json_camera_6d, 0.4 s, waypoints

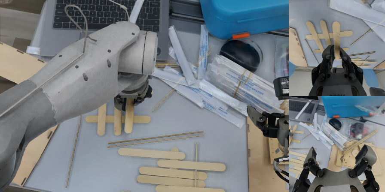R 270 15 940, -12 -54 84, 99 -13 5, 126. L -31 11 1057, 0 36 93, 100 7 -3, 15. Camera 1023, 0 -37 -93
{"right": {"position": [0.270, 0.015, 0.940], "rotation": [-0.080, -0.833, -0.547, 0.990, -0.131, 0.055], "gripper": 0.126}, "left": {"position": [-0.031, 0.011, 1.057], "rotation": [0.078, -0.928, 0.364, 0.997, 0.074, -0.026], "gripper": 0.015}}

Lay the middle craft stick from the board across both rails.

{"right": {"position": [0.270, 0.015, 0.940], "rotation": [-0.080, -0.833, -0.547, 0.990, -0.131, 0.055], "gripper": 0.126}, "left": {"position": [-0.022, 0.017, 1.076], "rotation": [0.008, -0.931, 0.365, 1.000, 0.008, 0.000], "gripper": 0.008}}
